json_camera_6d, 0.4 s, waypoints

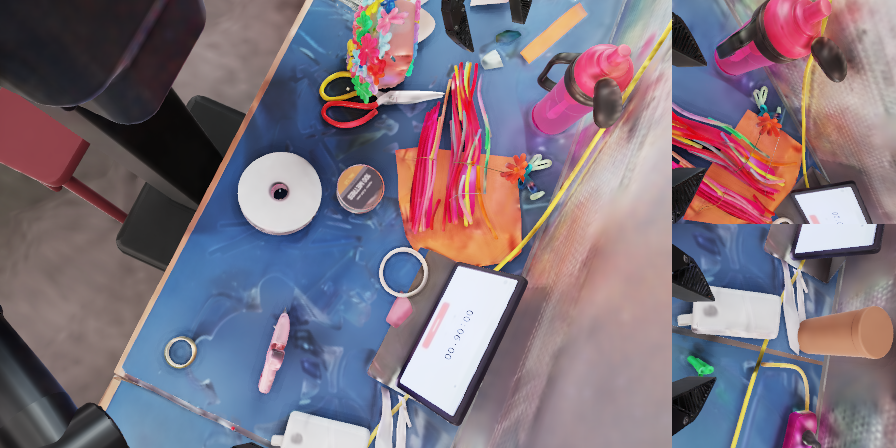R -99 372 683, 56 24 80, -19 97 -15, 69. L 246 -288 748, 36 72 60, -87 49 -7, 87. Camera 875, 0 -18 -98
{"right": {"position": [-0.099, 0.372, 0.683], "rotation": [0.808, 0.067, -0.586, -0.192, 0.969, -0.153], "gripper": 0.069}, "left": {"position": [0.246, -0.288, 0.748], "rotation": [0.343, 0.494, -0.799, -0.867, 0.494, -0.067], "gripper": 0.087}}

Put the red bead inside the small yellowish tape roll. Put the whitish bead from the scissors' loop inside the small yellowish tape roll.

{"right": {"position": [-0.147, 0.351, 0.738], "rotation": [0.915, 0.236, -0.327, -0.300, 0.940, -0.160], "gripper": 0.031}, "left": {"position": [0.196, -0.272, 0.754], "rotation": [0.141, 0.700, -0.700, -0.983, 0.185, -0.014], "gripper": 0.071}}
